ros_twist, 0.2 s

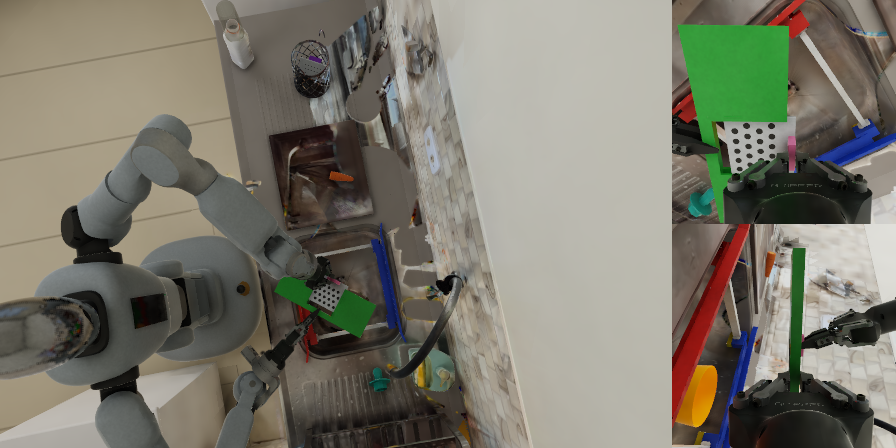R 472 -103 109, 79 61 2, -10 9 99, 12. L 534 -22 124, 36 -29 -89, 62 79 -1, 9. Camera 537 16 1456, 3 9 -100, 98 -19 1

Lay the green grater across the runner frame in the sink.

right_twist: {linear: {x: -0.003, y: 0.004, z: -0.001}, angular: {x: 0.01, y: 0.00, z: 0.02}}
right_gripper: {position: 0.000}
left_twist: {linear: {x: -0.016, y: -0.016, z: -0.001}, angular: {x: 0.00, y: 0.00, z: 0.00}}
left_gripper: {position: 0.000}
